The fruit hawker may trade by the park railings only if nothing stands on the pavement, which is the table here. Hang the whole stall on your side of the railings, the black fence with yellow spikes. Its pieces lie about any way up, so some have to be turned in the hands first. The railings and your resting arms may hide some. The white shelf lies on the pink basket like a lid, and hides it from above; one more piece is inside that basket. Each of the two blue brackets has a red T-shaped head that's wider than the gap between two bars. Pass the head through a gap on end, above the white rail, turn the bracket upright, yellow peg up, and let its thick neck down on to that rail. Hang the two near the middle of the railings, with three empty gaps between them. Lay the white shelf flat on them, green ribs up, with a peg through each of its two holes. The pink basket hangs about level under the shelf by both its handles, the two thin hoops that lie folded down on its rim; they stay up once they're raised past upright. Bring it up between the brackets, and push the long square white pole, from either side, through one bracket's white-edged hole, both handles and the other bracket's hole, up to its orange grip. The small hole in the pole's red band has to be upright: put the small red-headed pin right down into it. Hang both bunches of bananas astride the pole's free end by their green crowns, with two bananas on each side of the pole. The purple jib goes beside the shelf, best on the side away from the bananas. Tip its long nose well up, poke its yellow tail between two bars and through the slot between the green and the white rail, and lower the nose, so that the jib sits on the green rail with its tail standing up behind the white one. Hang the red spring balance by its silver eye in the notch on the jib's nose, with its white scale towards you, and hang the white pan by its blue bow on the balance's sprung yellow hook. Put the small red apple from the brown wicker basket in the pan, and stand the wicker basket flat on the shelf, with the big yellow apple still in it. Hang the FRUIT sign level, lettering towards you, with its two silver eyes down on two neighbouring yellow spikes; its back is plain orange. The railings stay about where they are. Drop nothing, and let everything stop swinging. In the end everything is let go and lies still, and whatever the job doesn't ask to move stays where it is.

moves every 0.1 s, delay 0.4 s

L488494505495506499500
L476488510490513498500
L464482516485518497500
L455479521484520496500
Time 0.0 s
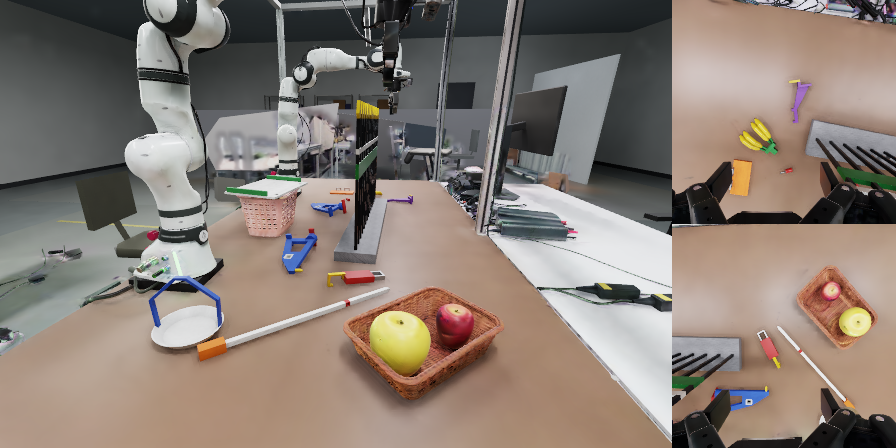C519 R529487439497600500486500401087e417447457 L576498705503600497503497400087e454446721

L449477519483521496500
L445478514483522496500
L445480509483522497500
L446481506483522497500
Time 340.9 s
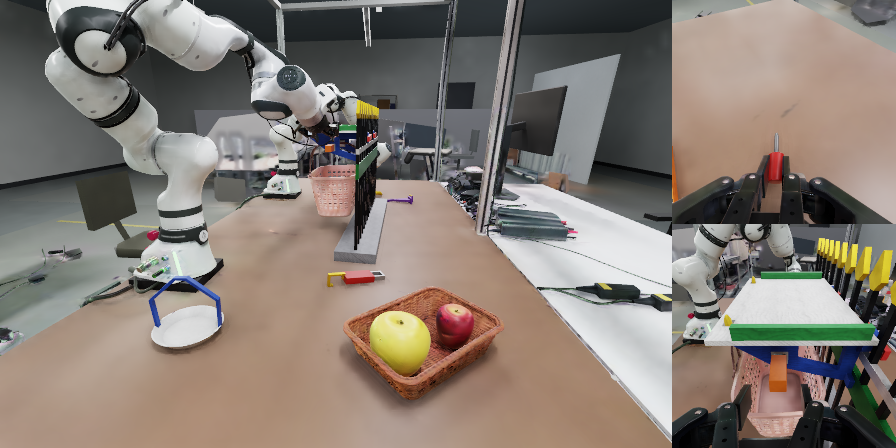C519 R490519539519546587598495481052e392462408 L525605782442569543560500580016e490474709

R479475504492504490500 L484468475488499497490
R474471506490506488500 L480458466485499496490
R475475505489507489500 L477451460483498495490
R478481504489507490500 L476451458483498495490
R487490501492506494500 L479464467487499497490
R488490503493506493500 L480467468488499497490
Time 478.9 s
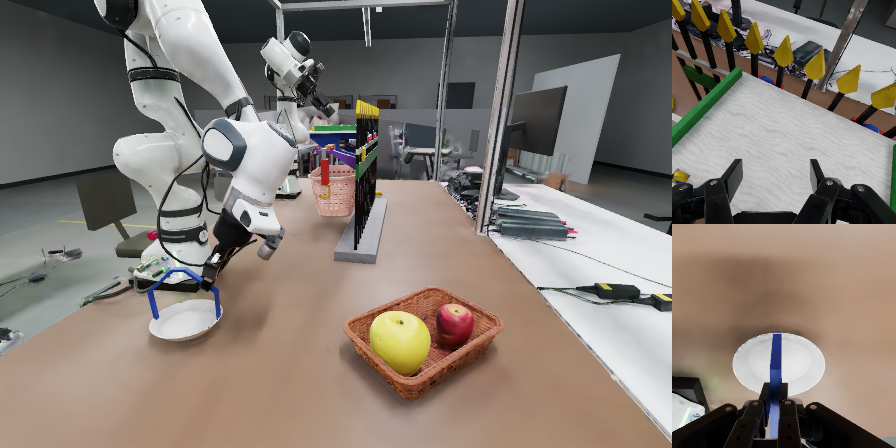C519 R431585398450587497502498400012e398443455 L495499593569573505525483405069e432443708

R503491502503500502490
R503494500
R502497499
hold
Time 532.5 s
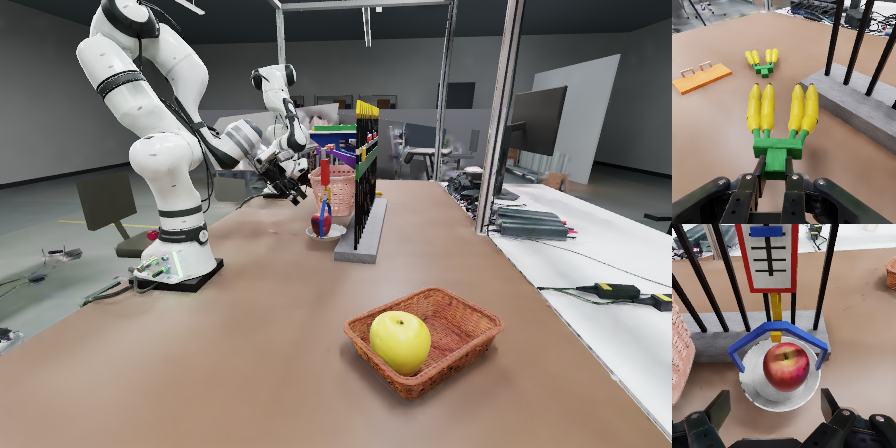C519 R471574524570570487482500402087e362449478 L479591650563559550562500422021e420453681

L501502498
L501502498
L501502498
L501501498
L501501498
L500501498
L500501497
L500501497
L500500498
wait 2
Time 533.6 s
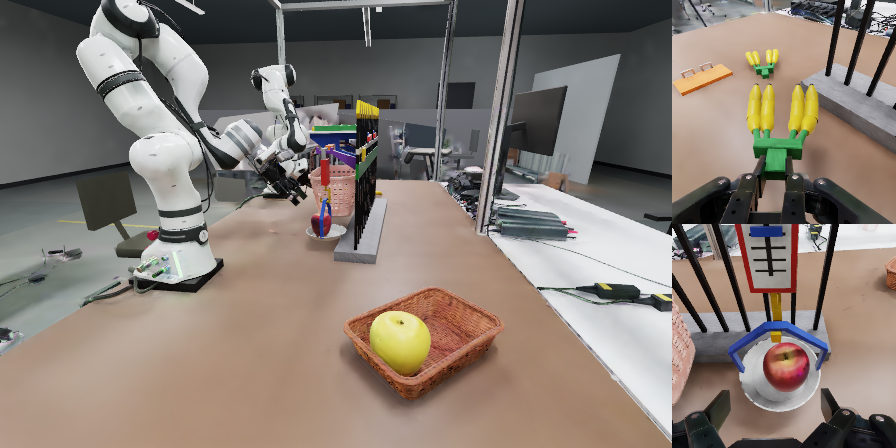C519 R471574524570570487482500402087e362449478 L480591651564558551562501422021e420453681

hold
hold
L491486503494497504490
L484472507487494508490
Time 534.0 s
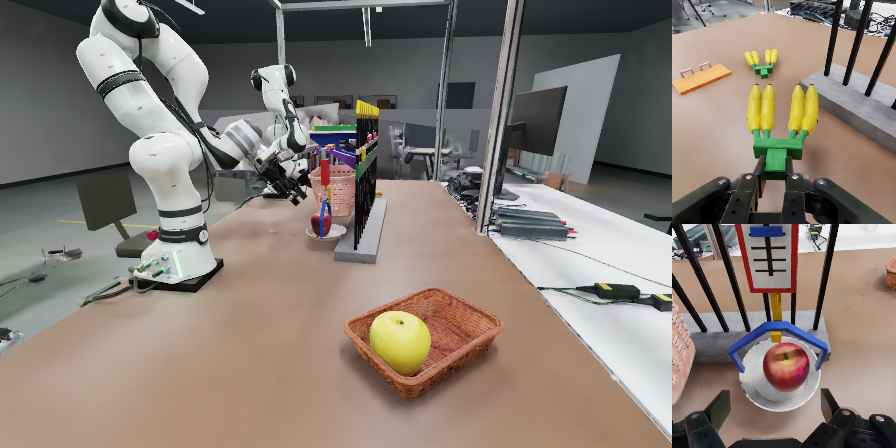C519 R471574524570570487482500402087e362449478 L480592650564558551562500421021e420453681

L481457512481492512490
L480445521478490515490
L484439530476489517490
L488438535475490518490
L497438537474491518490
L504438536473492517490e537521664
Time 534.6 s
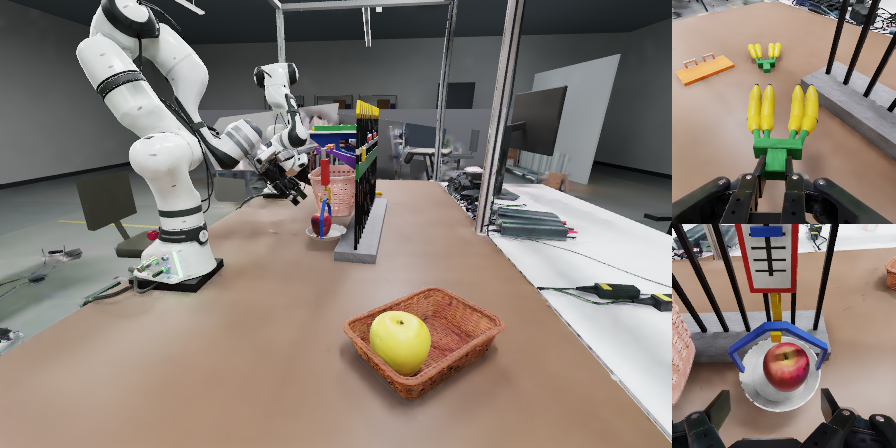C519 R471574524570570487482500402087e362449478 L477584649558567547567495426021e426448694

L513436534472493517490e519537660
L519434534472494515490
L523436536473493515490
L525439535474494514490
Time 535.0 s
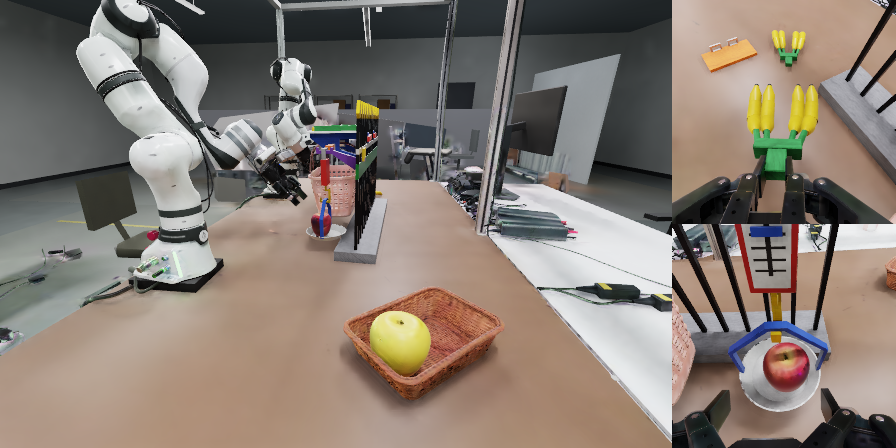C519 R471574524570570487482500402087e362449478 L476569656543581541576492436021e437443723

L529443532474494514490e479558589
L534445529475494514490e477551568
L541446526476494513490
L546447524477493512490
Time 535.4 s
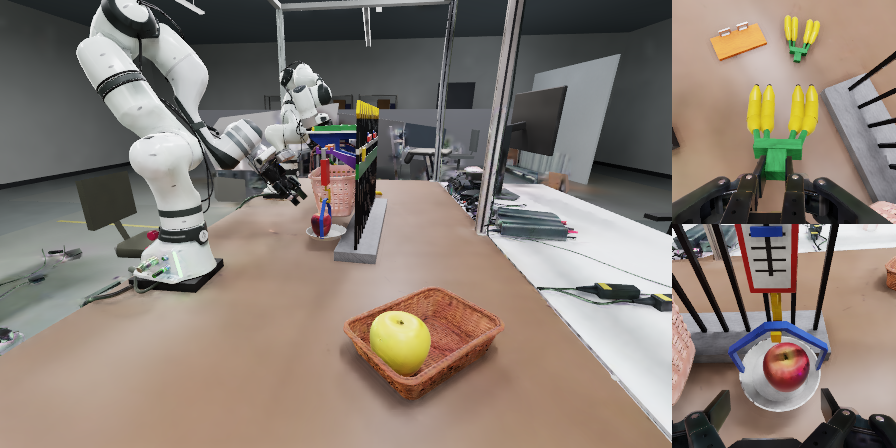C519 R471574524570570487482500402087e362449478 L485547666525595521585489448021e440454762

L549450521478493512490
L551453519478493513490
L550459515479493513490e506508506
L549463511479493513490e509503502
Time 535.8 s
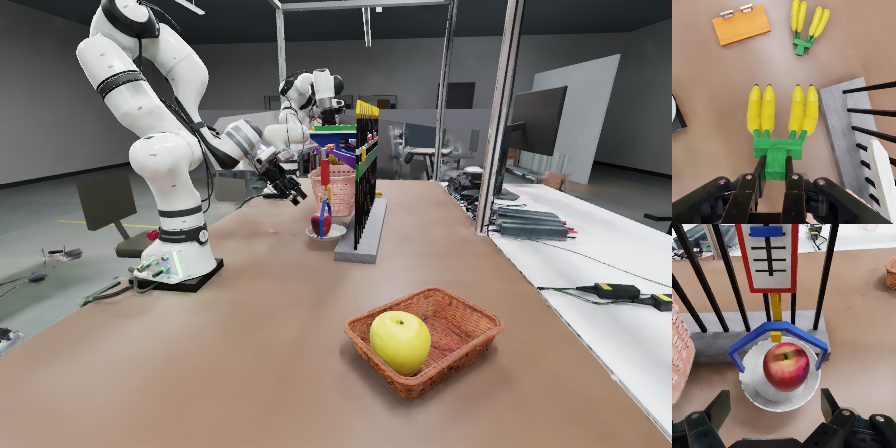C519 R471574524570570487482500402087e362449478 L496532674511599498590490459021e435466780

L540472506481493511490
L532480502484494508490
L524486497487496506490
L517490494490497504490
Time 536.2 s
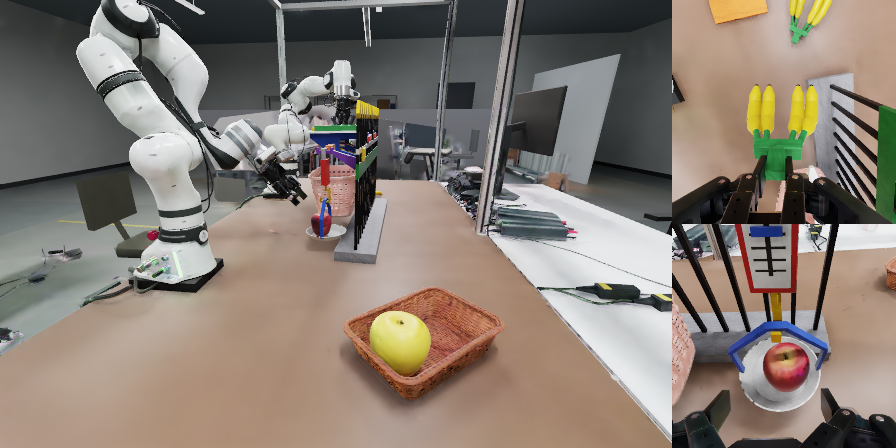C519 R471574524570570487482500402087e362449478 L510519680497597476595495469021e435472785

L510493490490498503490
L505496488490497503490
L501498487489497503490
L499499487488496503490
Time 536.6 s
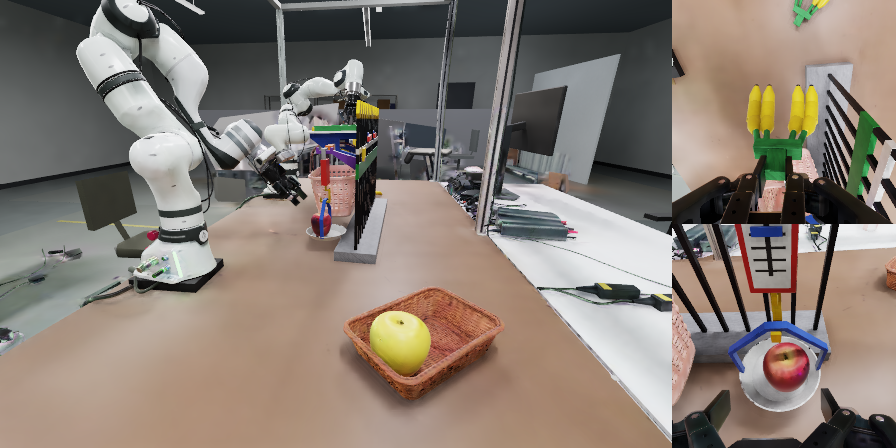C519 R471574524570570487482500402087e362449478 L517515682490593464597501476021e436473786

L498499488489496503490
L498500490491497501490e495511509
L499499492493497500490
L500499494495498499490
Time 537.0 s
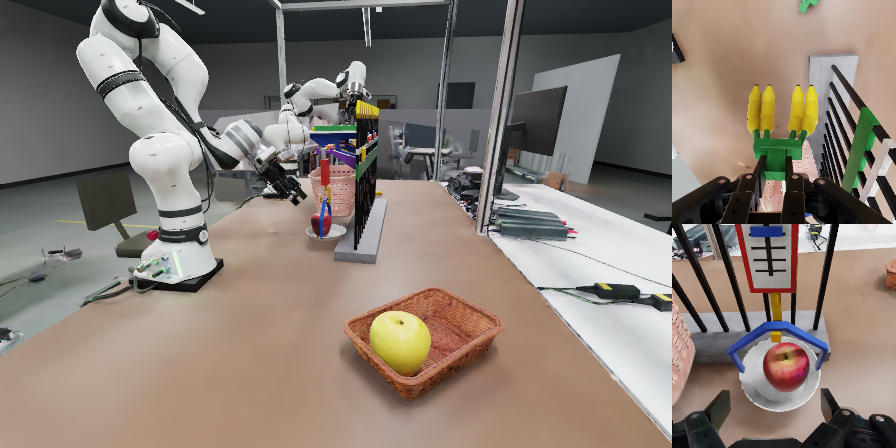C519 R471574524570570487482500402087e362449478 L517515681487590457598504478021e437474787

L501499495496498499490
L501500495496498498490
L501500496496498499490
L500500498
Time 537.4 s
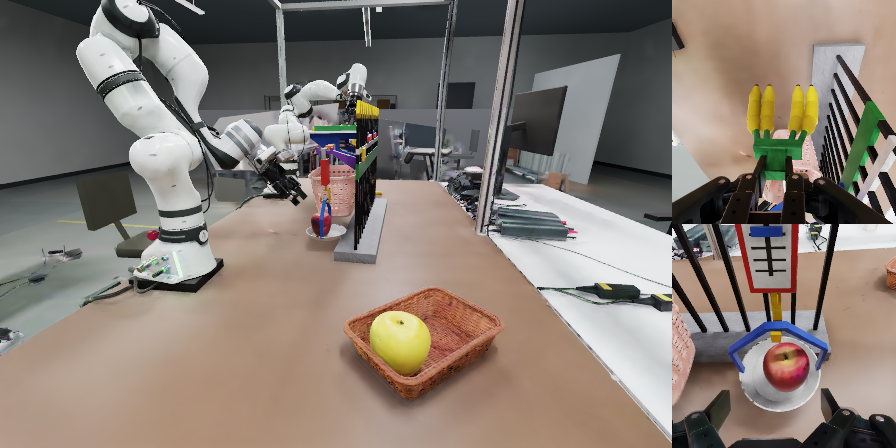C519 R471574524570570487482500402087e362449478 L517515680485587453598506479021e437476788

hold
hold
hold
hold
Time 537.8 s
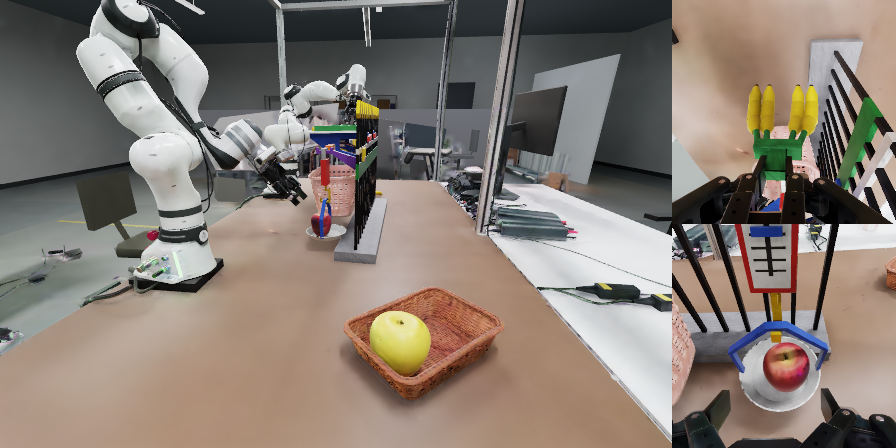C519 R471574524570570487482500402087e362449478 L517515678487586451598504480021e436476788

hold
hold
L500501493
L499501487502500500490
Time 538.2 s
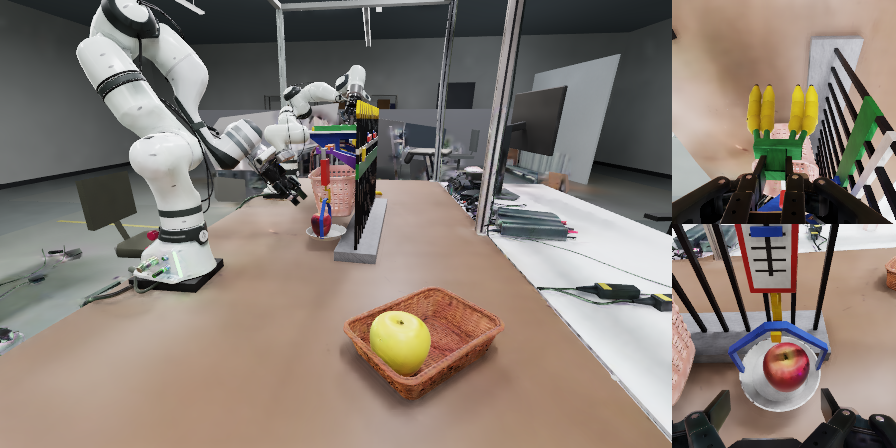C519 R471574524570570487482500402087e362449478 L517515678487585449598504481021e436477789

L497501481
L497501477
L497500476
L498500476503500499490
L498500475503500499490e504478482
L497500475503499499490e503477481
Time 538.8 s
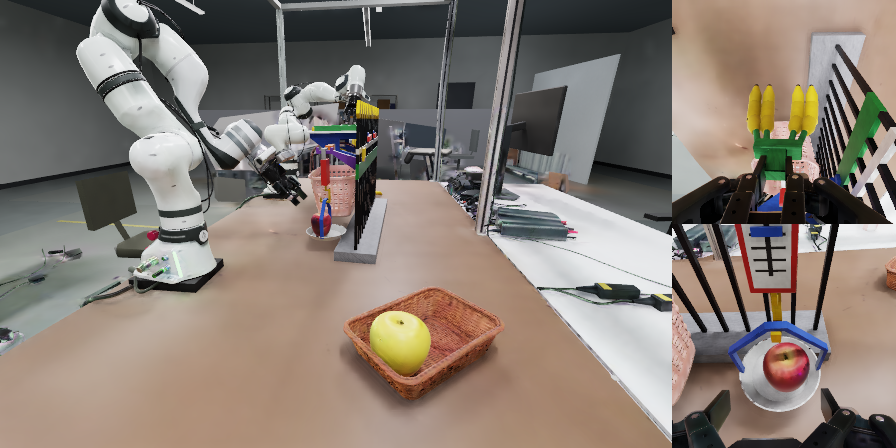C519 R471574524570570487482500402087e362449478 L516515675487585449598504481021e437477789

L497500472504499499490
L496500469504499499490
L496500466504500499490
L496501465503500499490
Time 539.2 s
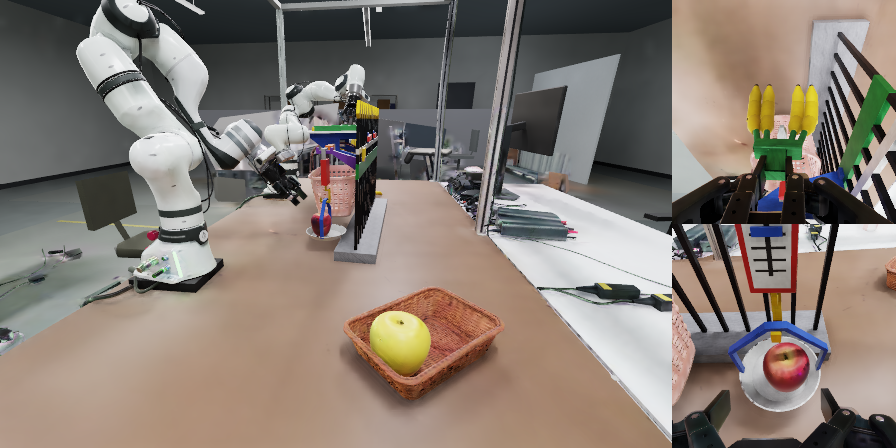C519 R471574524570570487482500402087e362449478 L515515668487585448598504481021e440475787

L496501465503500499490
L496500465503500499490e507475473
L496500466503500499490e505474471
L497500466503500498490
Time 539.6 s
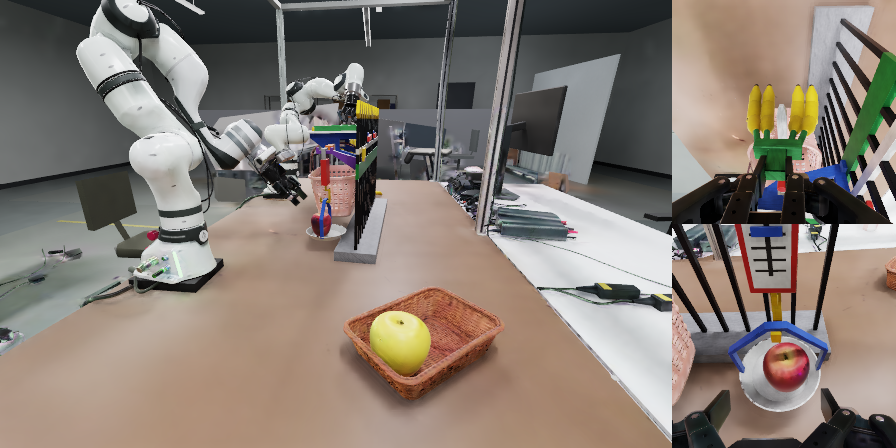C519 R471574524570570487482500402087e362449478 L513515658487585449598504482021e442470782

L498504471503500498490
L499507476503500499490
L501510484503500499490
L502511490
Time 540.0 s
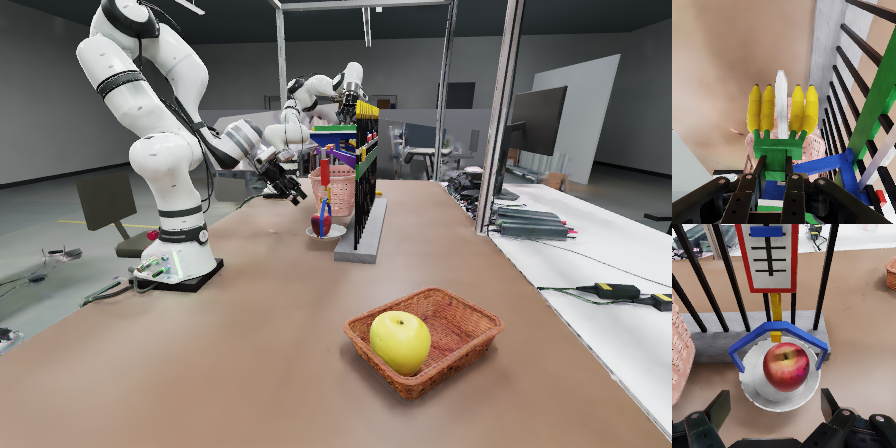C519 R471574524570570487482500402087e362449478 L510515648487585449598504481021e445466777

L503513495
L503513497
L502510498
L502506498
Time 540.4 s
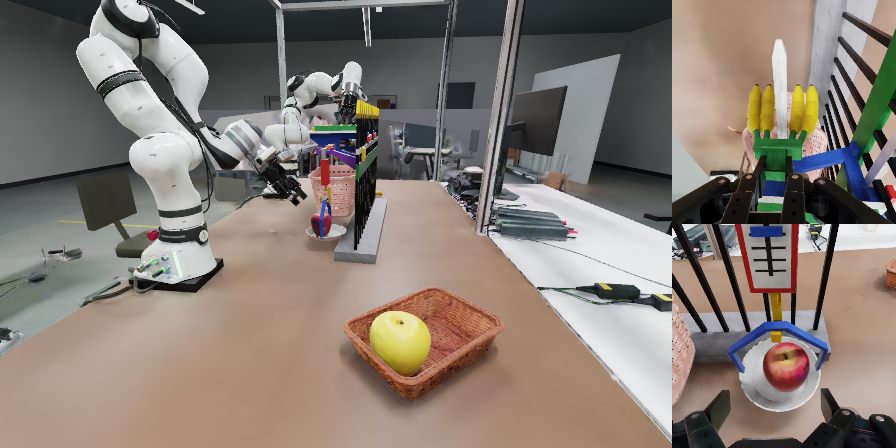C519 R471574524570570487482500402087e362449478 L509517643487586450598504482021e447462773

L502503498
L503502498
L503502498501501499525
L503502498501501499525
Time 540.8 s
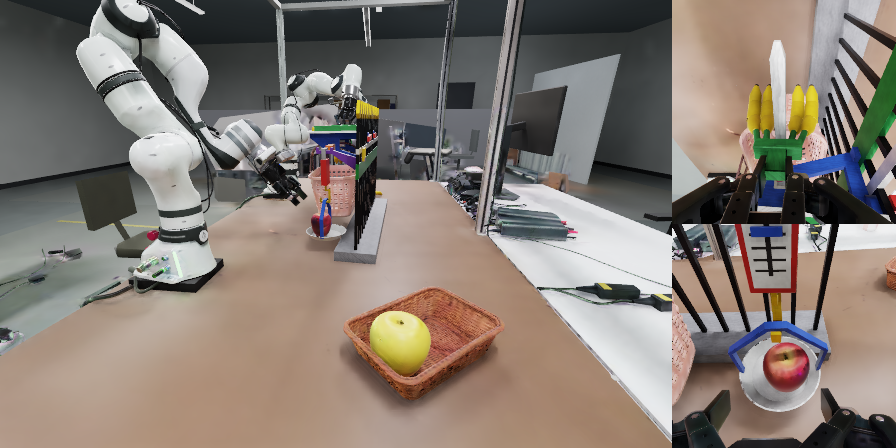C519 R471574524570570487482500402087e362449478 L510520642487586450598504483021e447462772

L502502498501501499525
L502502499501501499517
L502502500501501499507
L502501500
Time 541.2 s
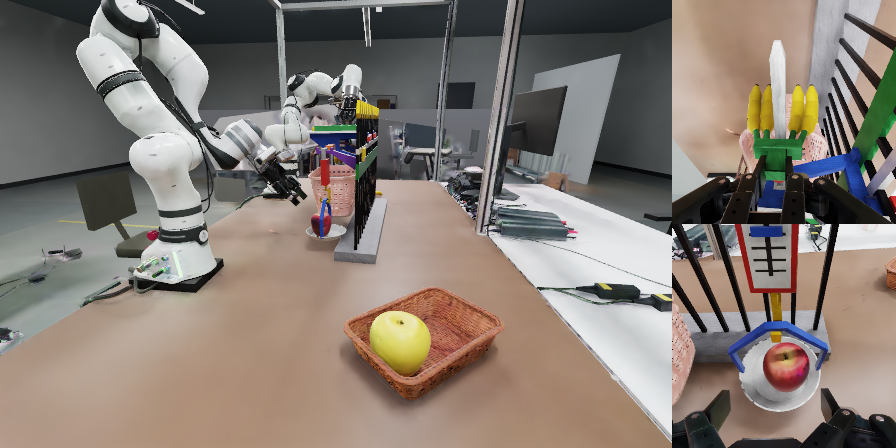C519 R471574524570570487482500402087e362449478 L510520642488586450598504483029e447462772

L502500501
L502500501
L502499501
L502499501
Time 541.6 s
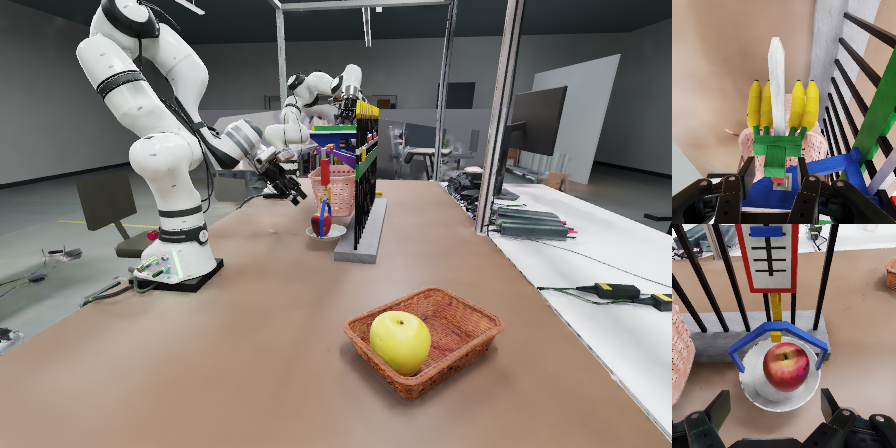C519 R471574524570570487482500402087e362449478 L510520641488586451598504482046e447461771

hold
hold
L500495503
L501490506
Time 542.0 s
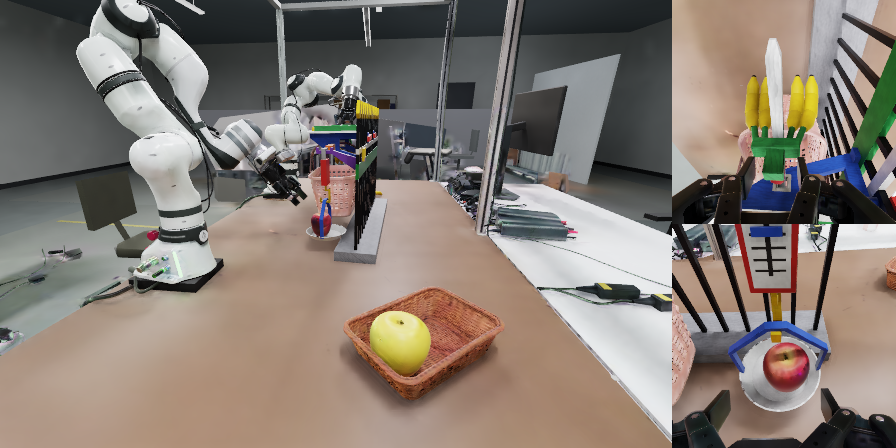C519 R471574524570570487482500402087e362449478 L510520641488586451598503482046e447461771

L502479513e491499502
L502469519e488500504
L501460526
L500455529
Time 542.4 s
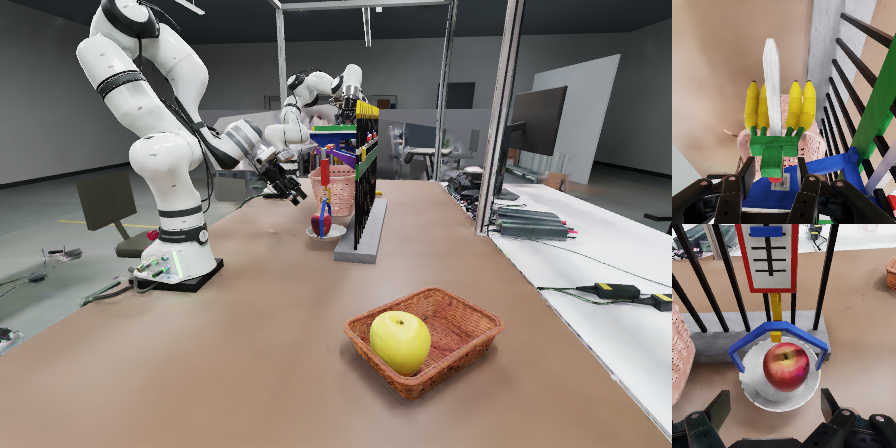C519 R471574524570570487482500402087e362449478 L511520641488586451598503482046e447461771

L497466523
L495479516
L492491510
L490497506
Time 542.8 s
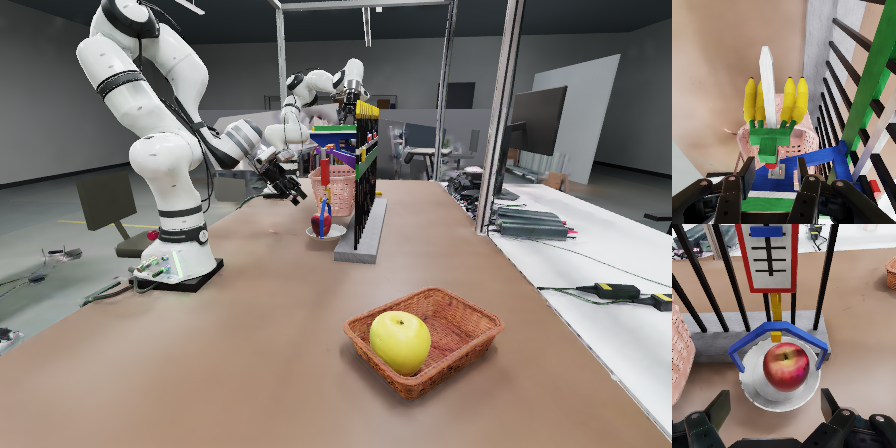C519 R471574524570570487482500402087e362449478 L514510646489587451598502482046e445461771

L490498505
L490498505
L492497505
L495498505
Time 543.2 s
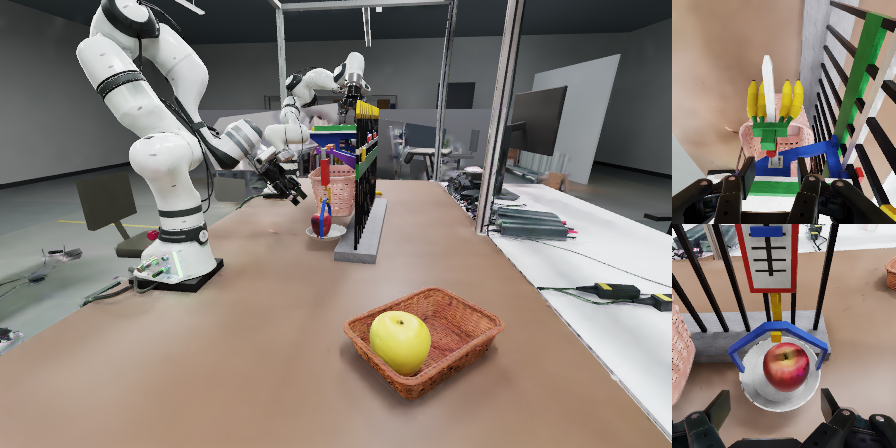C519 R471574524570570487482500402087e362449478 L515506649490586451598502483046e444461772

L497499503
L498501502
L499502500
L499502499
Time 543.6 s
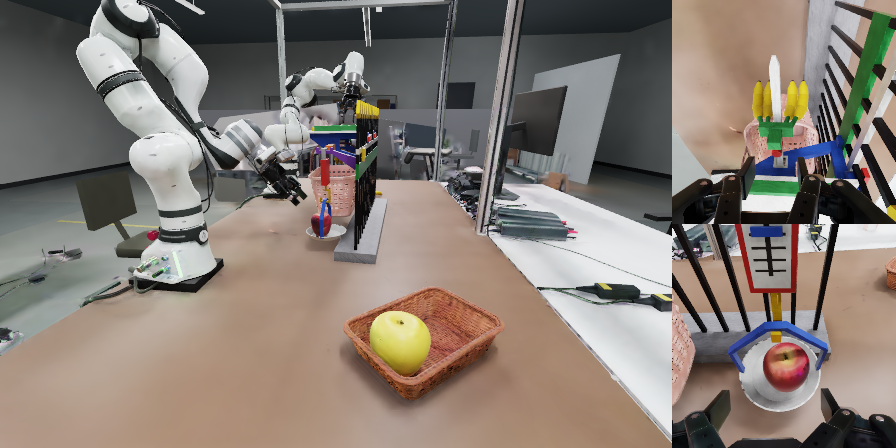C519 R471574524570570487482500402087e362449478 L513505649488587451598503482046e443461773

L499502499
L499502499
hold
hold
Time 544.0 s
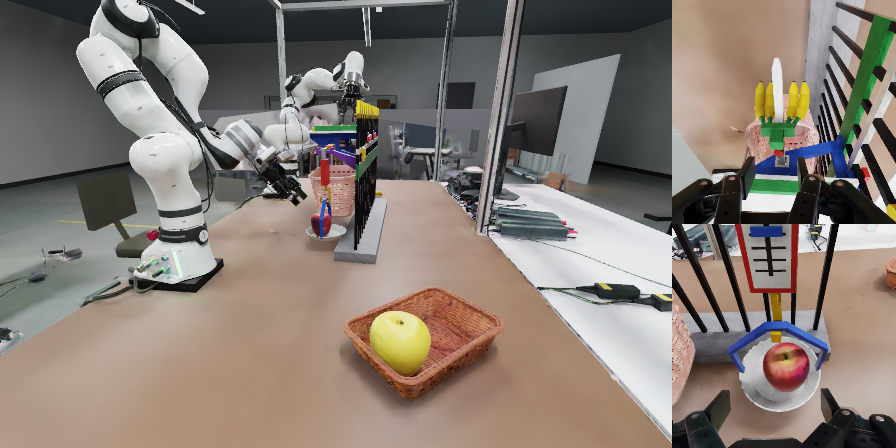C519 R471574524570570487482500402087e362449478 L513505650488586451598503482046e443462773

hold
hold
hold
L504506512503503498500
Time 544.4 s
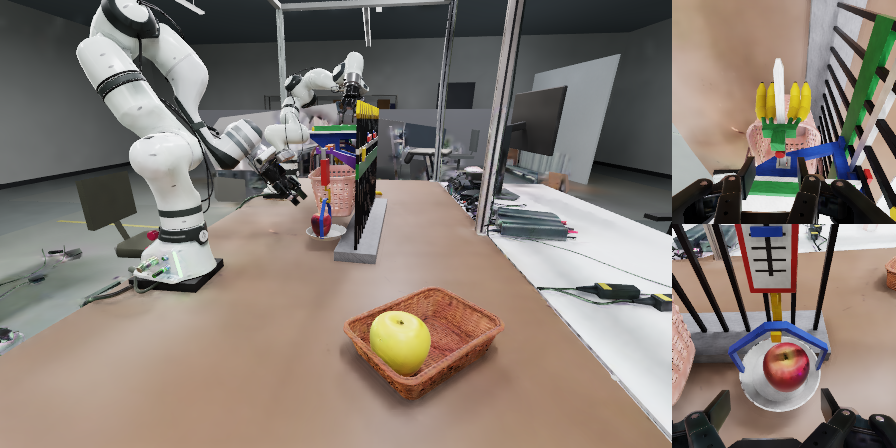C519 R471574524570570487482500402087e362449478 L512505650488587451598504481046e443462773

L507513526505506497500
L510520538508508496500
L510518535507506496500
L510520537508507496500e492502505
L510523539508508495500e491502505
L511527543510509494500
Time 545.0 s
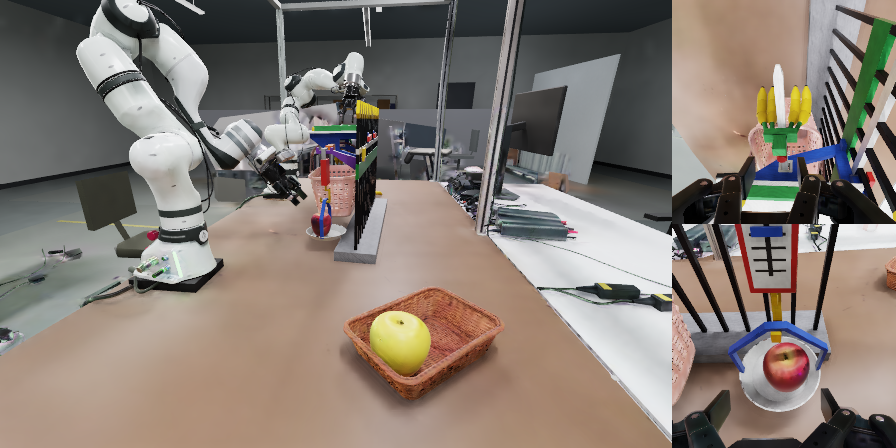C519 R471574524570570487482500402087e362449478 L513507655487588454597503477046e442462774

L510522535508506495500
L510525534508506496500
L509528535508507496500
L510533539509508495500
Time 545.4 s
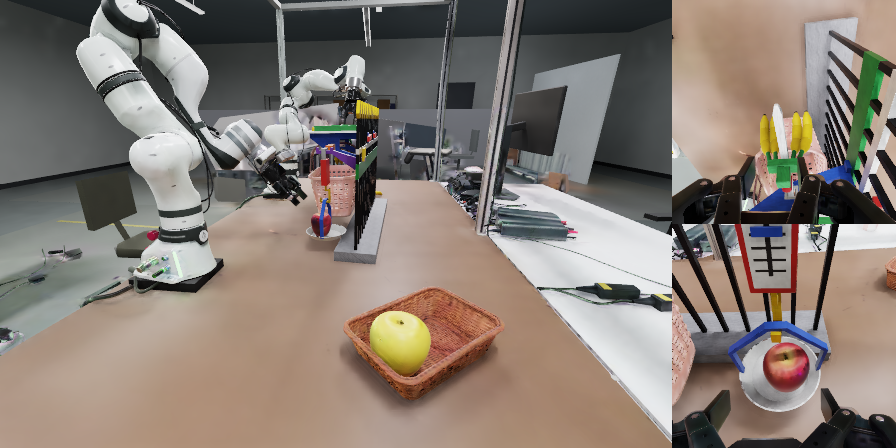C519 R471574524570570487482500402087e362449478 L515513665487591461595501470046e439462775

L508527531507506496500
L507529530507506496500e494503504
L507532530507507496500e493502503
L509538533508507496500
